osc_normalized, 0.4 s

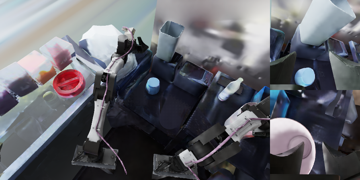R 158 -574 448, -17 -81 -56, -97 24 -6, 40. L 681 30 402, 79 -60 -15, -46 -73 51, 73. Camera -124 14 1181, 51 3 -86, 11 -99 2

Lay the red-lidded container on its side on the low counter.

[0.001, 0.001, -0.110, 0.010, -0.007, 0.001, 0.08, 0.001, 0.001, 0.006, 0.000, 0.000, 0.000, -0.68]
